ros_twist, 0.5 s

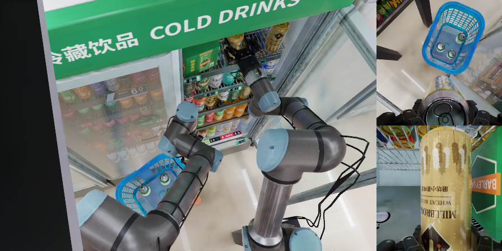R 793 -311 329, 99 10 1, -10 99 0, 67. L 529 -41 57, 0 0 -100, 74 67 0, 67. Camera 160 63 1302, 32 -10 -94, -28 -96 0

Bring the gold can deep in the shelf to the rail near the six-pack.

right_twist: {linear: {x: -0.003, y: 0.000, z: 0.001}, angular: {x: -0.01, y: 0.00, z: 0.00}}
right_gripper: {position: 0.082}
left_twist: {linear: {x: 0.000, y: 0.000, z: 0.000}, angular: {x: 0.00, y: 0.00, z: 0.00}}
left_gripper: {position: 0.045}
